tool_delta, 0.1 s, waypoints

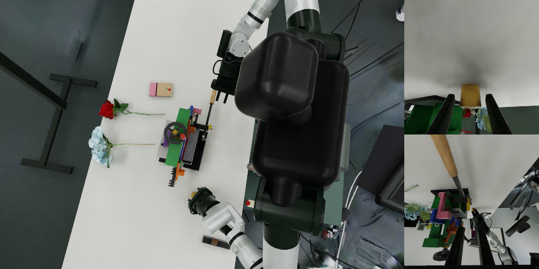R 84 1062 395, -23 72 -65, 95 3 -31, 21. L -27 1219 -2, -39 86 32, -63 0 -77, 53. Camera 1250, 0 97 22, 100 0 0

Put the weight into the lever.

R500500500499500500501 L501500500500500499447
